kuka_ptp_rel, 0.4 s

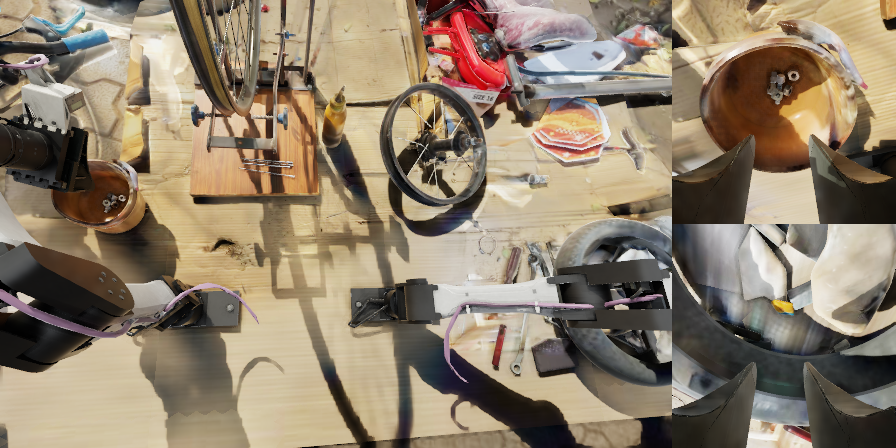R joints -90 138 141 -78 -5 -14, 7 -721 96, 8 -27 -96, -97 -26 -1, 35. L joints 38 84 81 -75 16 52, 223 383 152, 32 -9 -94, -26 -97 1, 40. Camera -6 0 712, 26 -13 -96, -3 -99 12

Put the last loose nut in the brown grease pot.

R: GRIP(34.2)
L: PTP_REL {A1 0.10, A2 -0.53, A3 -0.03, A4 -0.12, A5 0.18, A6 -0.49}
L: GRIP(40.2)
